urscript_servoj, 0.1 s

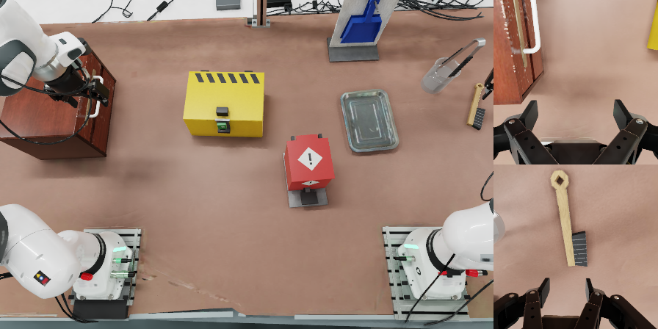R joints -12 32 -21 -100 11 109 -5, 485 -805 114, -31 18 -94, -53 -85 1, 55. L joints -38 -29 30 -142 15 114 -18, 404 484 303, 0 0 -100, -1 -100 0, 88. Camera -39 5 1038, 32 4 -95, -1 -100 -5
servoj([-0.2049, 0.5644, -0.3579, -1.7391, 0.1996, 1.9008, -0.0932]) # right
rq_move(95) # right
servoj([-0.6654, -0.4981, 0.5224, -2.4771, 0.2555, 1.9939, -0.3221]) # left
rq_move(1) # left

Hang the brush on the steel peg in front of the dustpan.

servoj([-0.2657, 0.7291, -0.3165, -1.5034, 0.2258, 1.7499, -0.1618]) # right
rq_move(97) # right
